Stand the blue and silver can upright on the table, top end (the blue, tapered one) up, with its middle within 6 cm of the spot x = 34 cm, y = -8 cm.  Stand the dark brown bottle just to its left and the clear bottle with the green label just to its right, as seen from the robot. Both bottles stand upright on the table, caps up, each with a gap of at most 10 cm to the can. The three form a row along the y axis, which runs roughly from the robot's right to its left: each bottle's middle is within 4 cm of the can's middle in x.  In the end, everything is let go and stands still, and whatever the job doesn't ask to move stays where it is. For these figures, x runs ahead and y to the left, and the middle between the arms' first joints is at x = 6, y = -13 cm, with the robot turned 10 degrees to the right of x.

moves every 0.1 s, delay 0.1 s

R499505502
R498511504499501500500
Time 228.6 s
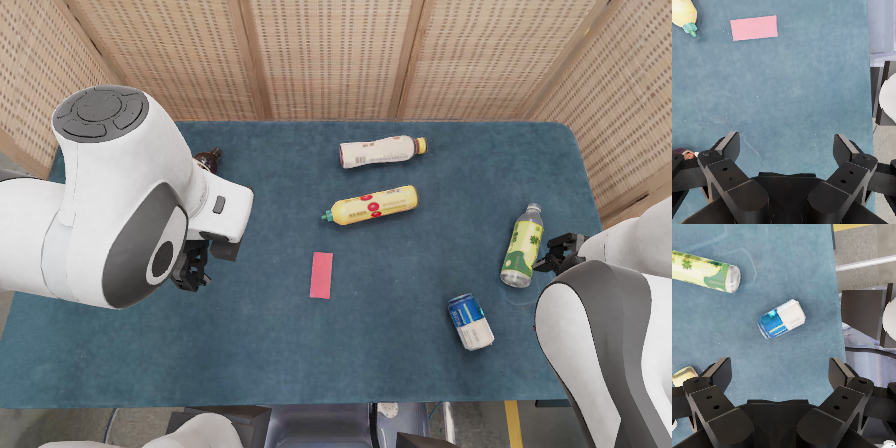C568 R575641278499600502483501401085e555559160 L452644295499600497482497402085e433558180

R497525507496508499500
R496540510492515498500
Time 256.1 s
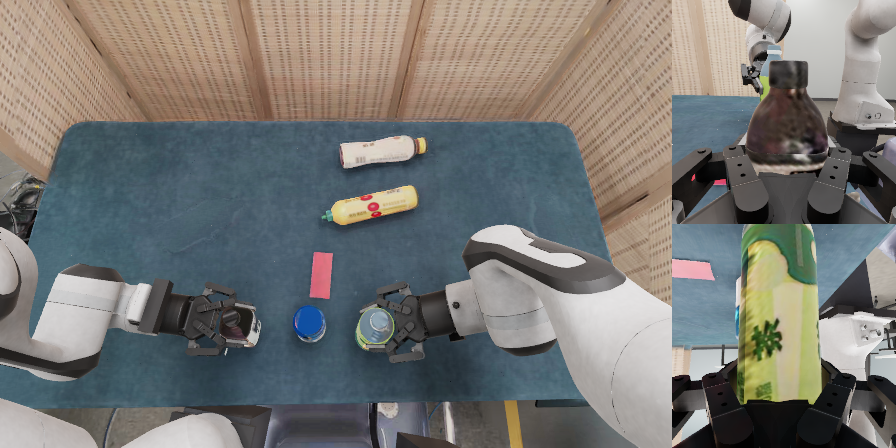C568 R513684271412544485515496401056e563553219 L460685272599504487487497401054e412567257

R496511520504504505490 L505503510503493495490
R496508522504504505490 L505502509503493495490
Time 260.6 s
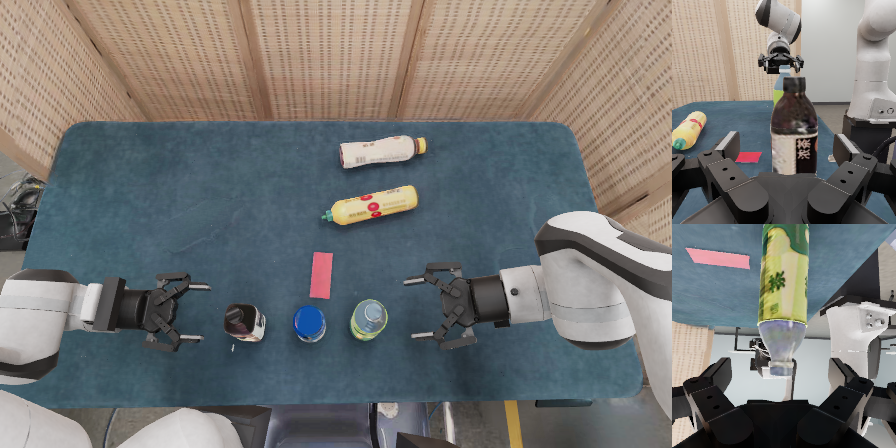C568 R531671278408539492510503401085e566552212 L440684278600500497497502400085e403571256

R506508500497498498500 L494488494498504500500
R505506503 L496492497498503500500
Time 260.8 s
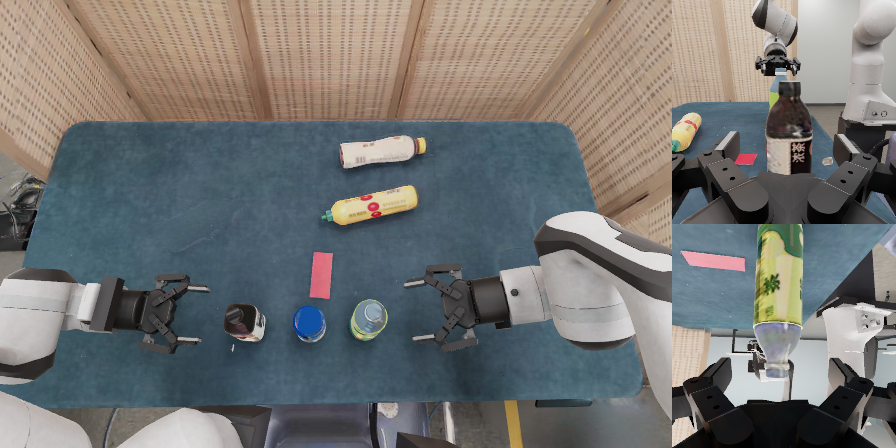C568 R531671277409540490511501401085e566552212 L439682277600500494494501400085e403570256

R503506504 L498496499
R501505504
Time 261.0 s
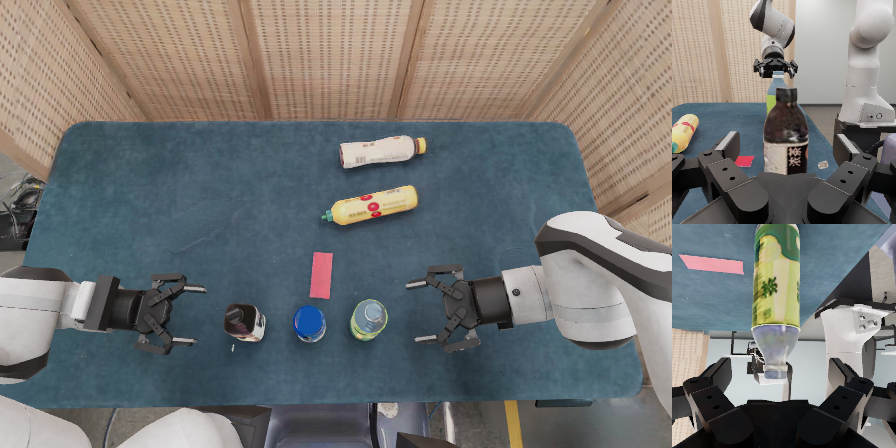C568 R532672278409541490512501401085e567552212 L438680276600500493493500400085e404569255

R500504503 L502502500
R499503501 L502503500
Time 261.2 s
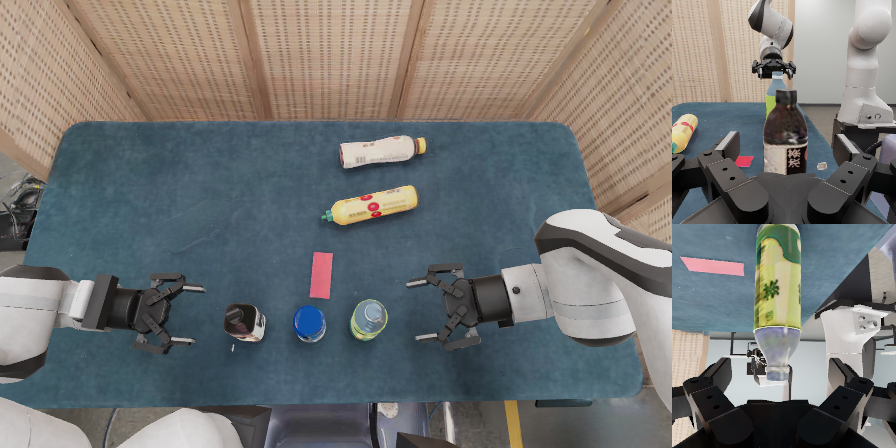C568 R532672278409541489512500401085e567552214 L438680276600500493493500400085e404569255

L501503500
L500503500
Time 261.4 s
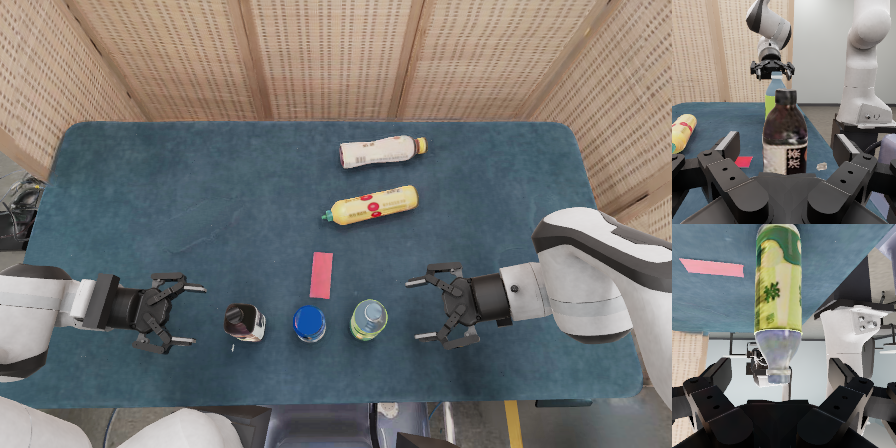C568 R532673278409540488512500401085e567553215 L439680276600500492492500400085e404569255

L500503500
L500503500
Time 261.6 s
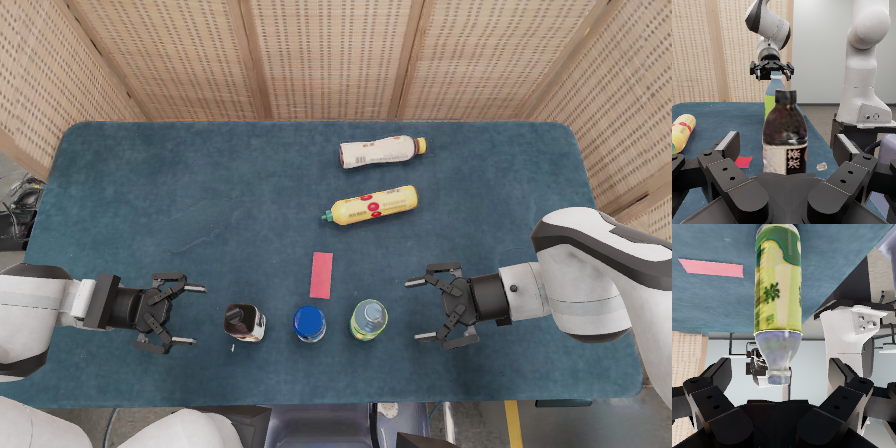C568 R532673278409540488512499401085e567553215 L439680276600500492492500400085e404569255

L500502500
L500502500
L500502500
L500502500
L500502500
hold
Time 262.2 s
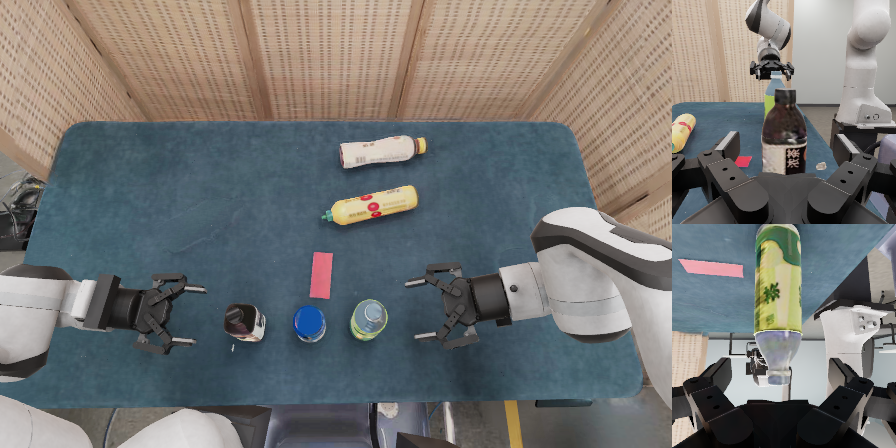C568 R532673278409540488512499401085e567553215 L439681276600500492492499400085e404569255

hold
hold
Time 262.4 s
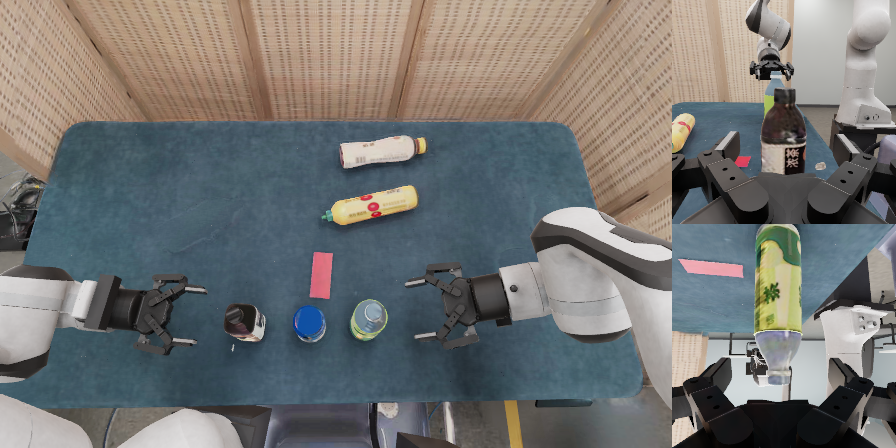C568 R532673278409540488512499401085e567553215 L439681276600500492492499400085e404569255

L499500502
hold
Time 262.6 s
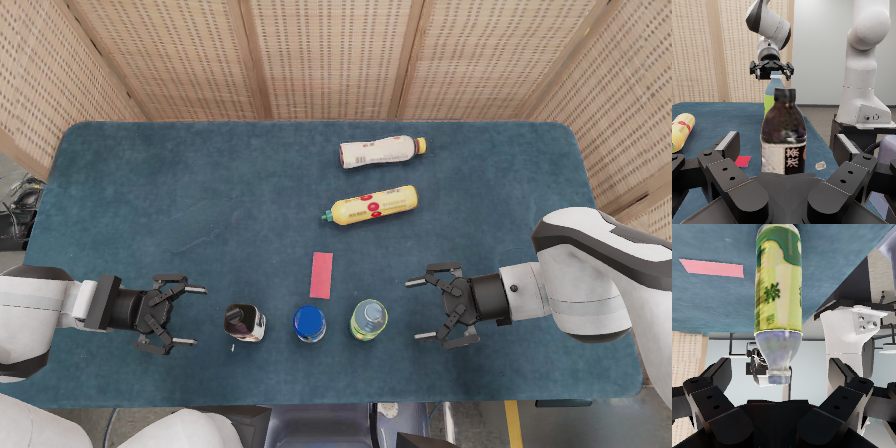C568 R532673278409541489512500401085e567553215 L439681276600500492492499400085e404569255

hold
hold
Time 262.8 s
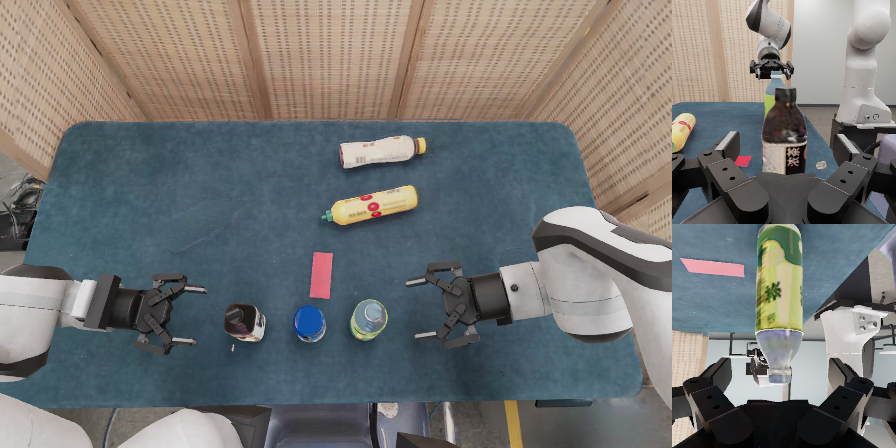C568 R532672279409541489512500401085e567552214 L439681276600500492492499400085e404569255

hold
R500501498
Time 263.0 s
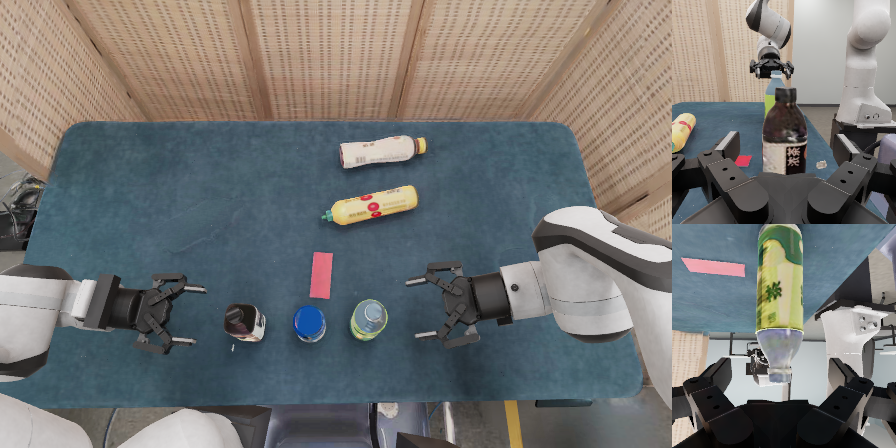C568 R532672278409541489512500401085e567552214 L439681276600500492492500400085e404569255

R500501498
hold
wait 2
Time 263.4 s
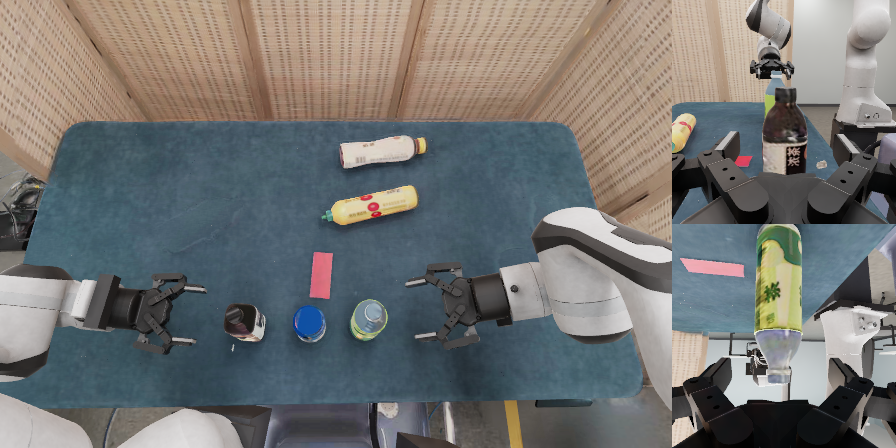C568 R532673278409541489512500401085e567552214 L439681276600500492492500400085e404569255

hold
hold
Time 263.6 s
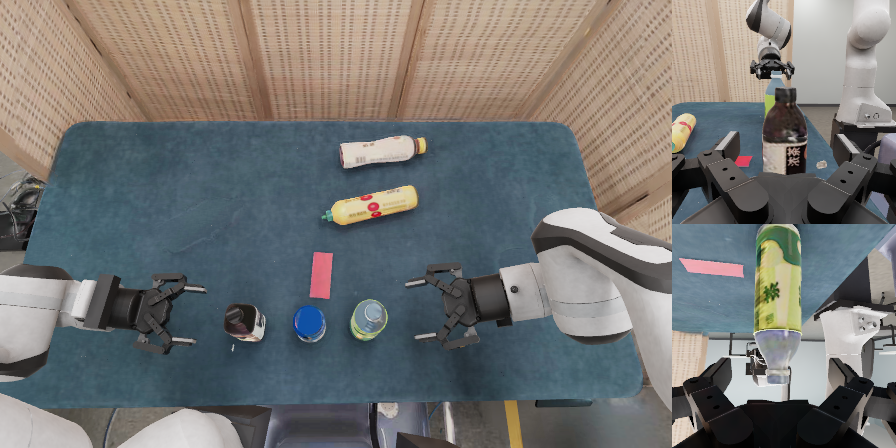C568 R532673278409541489512500401085e567552214 L439681276600500492492500400085e404569255

hold
hold
